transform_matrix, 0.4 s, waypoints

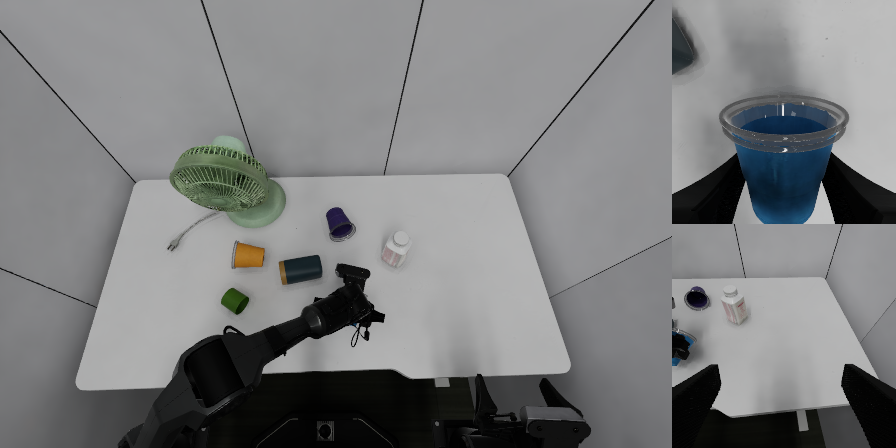R 106 -324 264, 86 -8 -50, -7 -100 3, 100. L 281 -64 52, 16 -2 -99, -24 -97 -2, 60. Camera 79 -19 885, 47 -2 -88, -1 -100 2
right matrix: 0.503 -0.075 0.861 0.106 -0.009 -0.997 -0.081 -0.324 0.864 0.033 -0.502 0.264; gripper: 0.100
left matrix: 0.957 -0.242 0.157 0.281 -0.242 -0.970 -0.022 -0.064 0.157 -0.017 -0.987 0.052; gripper: 0.060

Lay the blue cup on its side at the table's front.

left matrix: 0.953 -0.255 0.162 0.279 -0.253 -0.967 -0.028 -0.070 0.164 -0.014 -0.986 0.031; gripper: 0.058
